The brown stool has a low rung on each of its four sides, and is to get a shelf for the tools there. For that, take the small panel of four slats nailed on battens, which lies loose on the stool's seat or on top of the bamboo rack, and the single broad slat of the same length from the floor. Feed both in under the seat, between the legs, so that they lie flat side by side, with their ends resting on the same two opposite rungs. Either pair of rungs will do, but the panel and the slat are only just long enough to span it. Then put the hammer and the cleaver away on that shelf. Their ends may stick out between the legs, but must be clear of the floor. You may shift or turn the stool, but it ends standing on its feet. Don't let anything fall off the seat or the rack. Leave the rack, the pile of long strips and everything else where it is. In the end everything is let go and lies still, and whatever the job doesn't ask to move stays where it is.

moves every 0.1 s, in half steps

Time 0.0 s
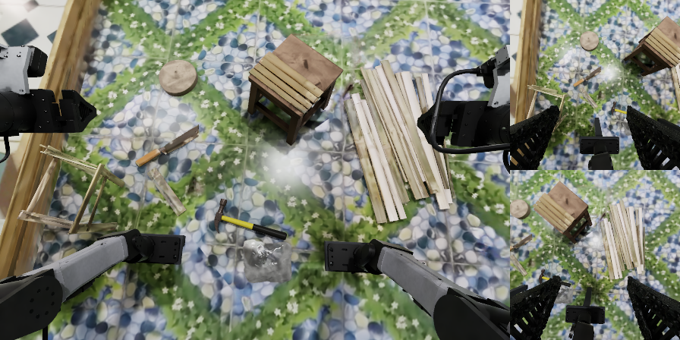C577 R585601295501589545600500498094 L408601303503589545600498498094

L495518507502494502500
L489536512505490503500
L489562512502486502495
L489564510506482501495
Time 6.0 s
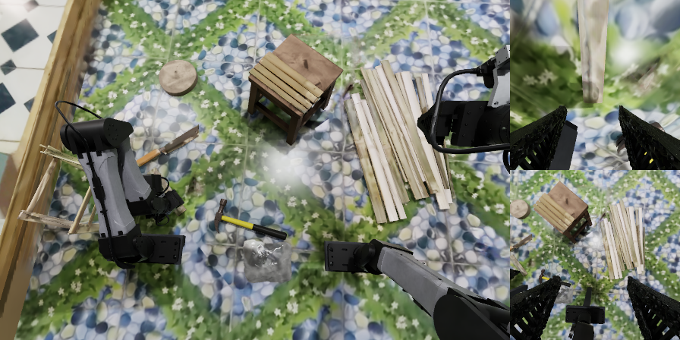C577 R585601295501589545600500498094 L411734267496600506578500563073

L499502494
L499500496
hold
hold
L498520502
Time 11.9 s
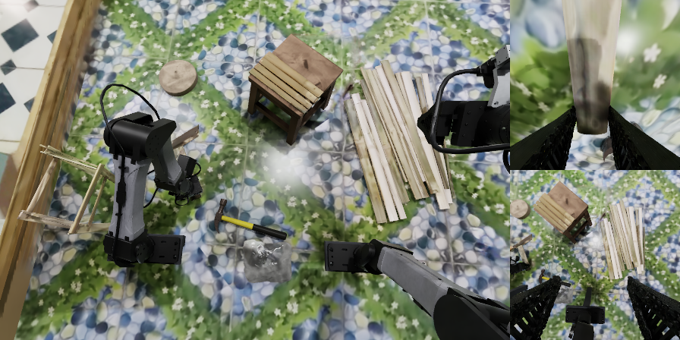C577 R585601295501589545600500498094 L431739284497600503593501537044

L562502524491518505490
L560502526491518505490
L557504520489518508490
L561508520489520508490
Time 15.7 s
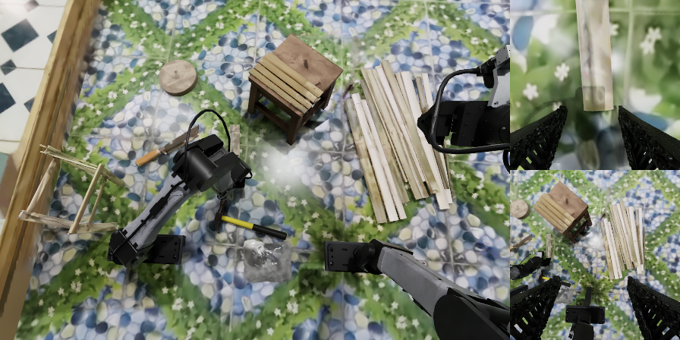C577 R585601295501589545600500498094 L469746302498591542600505494072

L512440545575486488500
L507450537571486490500
L500456528569486491500
L500458526569486489500
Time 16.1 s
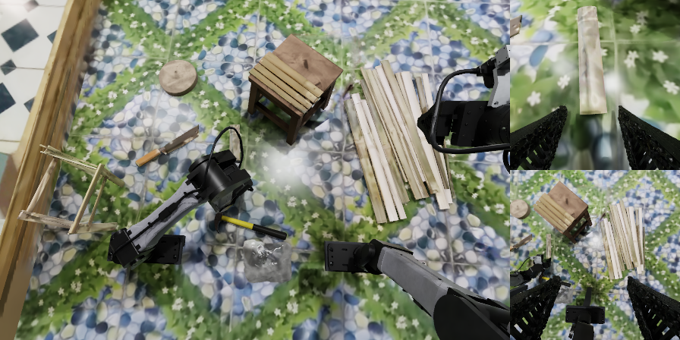C577 R585601295501589545600500498094 L471744302500575566600505493072

L500458526569486489500
L500462526561488488500
L506462531553488489500
L511462533549488487500
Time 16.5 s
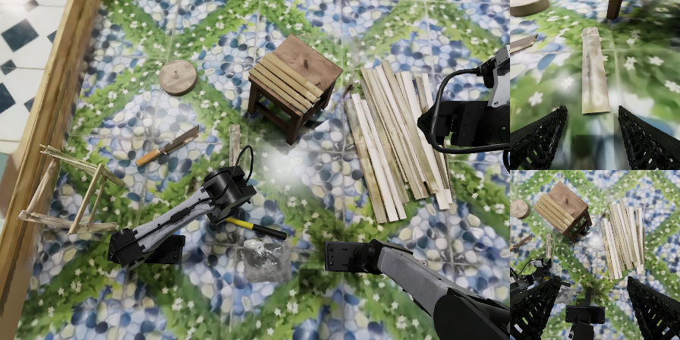C577 R585601295501589545600500498094 L470746301501560580600506494072

L510464529545488488500
L505466524535490489500
L499466520525490493500
L499462522519490491500
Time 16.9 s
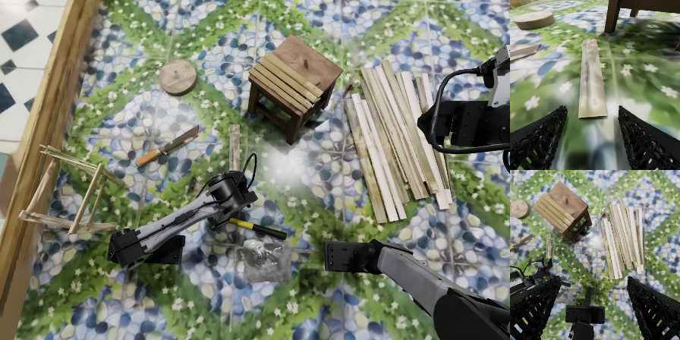C577 R585601295501589545600500498094 L471745302502550586600505494072

L501464522515490492500
L501470520513490492500
L498472518511490492500
L500476516511492494500
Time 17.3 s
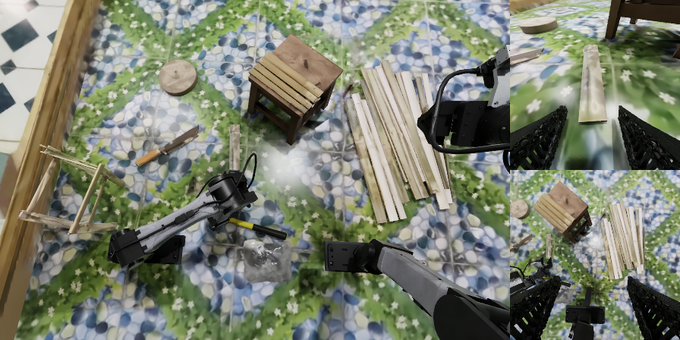C577 R585601295501589545600500498094 L471744303501548588600504496072

L502480512507494495500
L503486508505496495500
L505490505
L505494503
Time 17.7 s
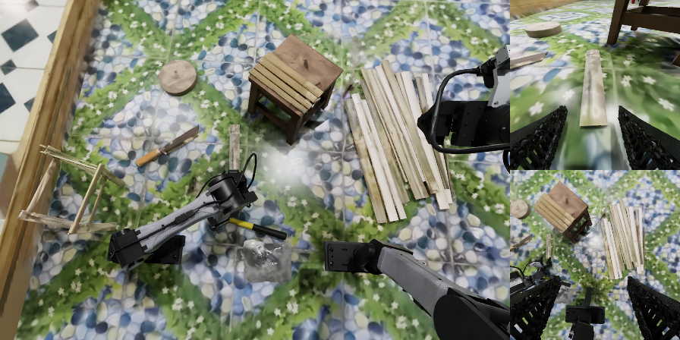C577 R585601295501589545600500498094 L471742304500544590600503499072

L506496503
L506496503
L506496503
L506496503
L506496501
L506496501
L506498501
L504498501
hold
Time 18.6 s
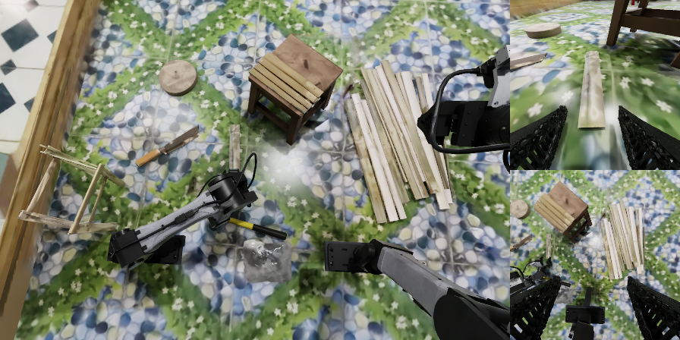C577 R585601295501589545600500498094 L471741305500544590600502499072

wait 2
L496512501
L492520501498496500500
L488526502
L482534498
L473536492495496505500
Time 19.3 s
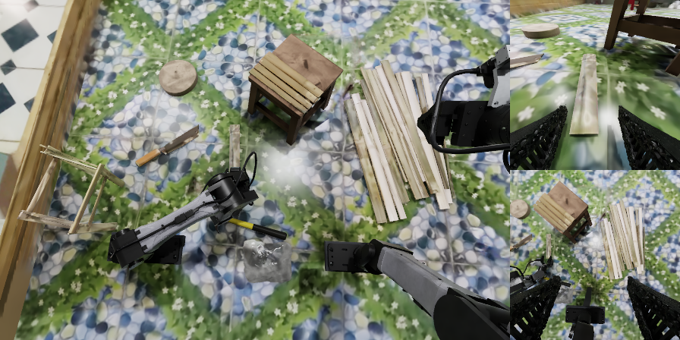C577 R585601295501589545600500498094 L474741307501542591600498500072

L468542488495496507500
L468548484493498509500
L468554484493498509500
L465554483493498509500
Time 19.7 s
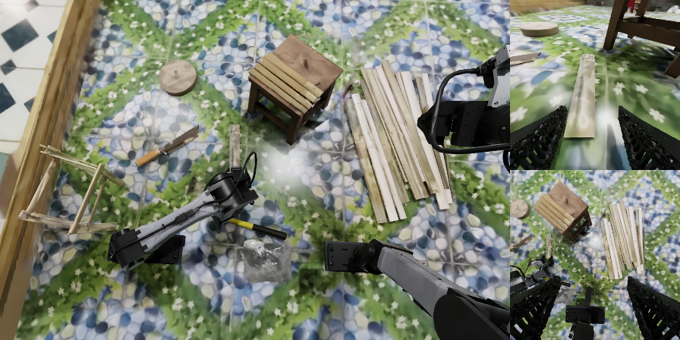C577 R585601295501589545600500498094 L475742308502541591600496500072

L463550481493498511500
L461546481492500513500
L463540481492500513500
L463538481491500511500
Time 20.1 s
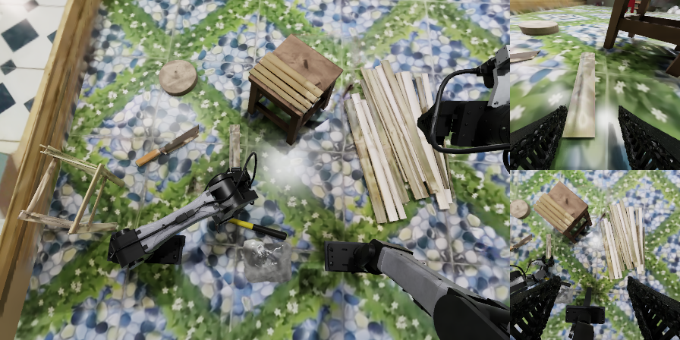C577 R585601295501589545600500498094 L475743308502541591600495500072

L463538481491500511500
L463538481491500511500
L469534482493500511500
L482522488495500507500
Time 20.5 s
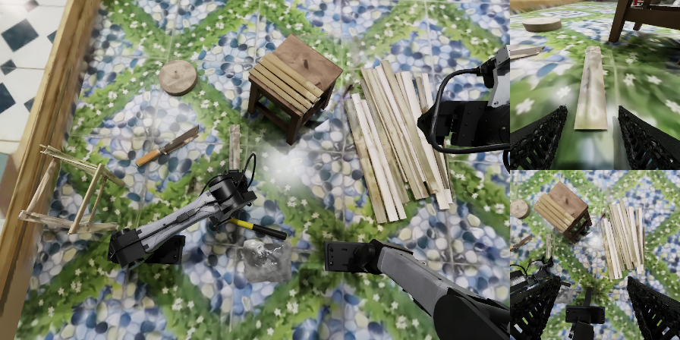C577 R585601295501589545600500498094 L471747305499544590600500501072

L495510497
hold
hold
hold
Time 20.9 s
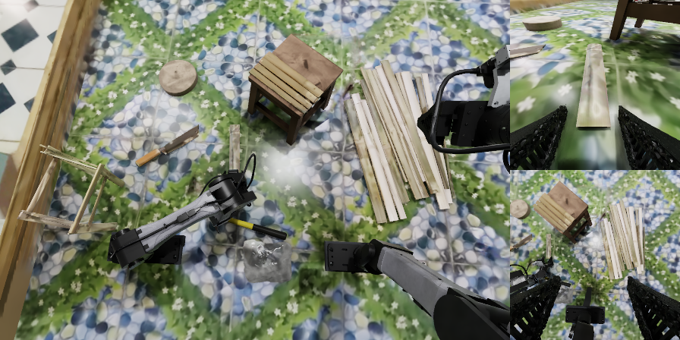C577 R585601295501589545600500498094 L470748305499544590600501501072

hold
L502502500
hold
L502502500500500500460
L500504498500500500460
L500504498500500500460
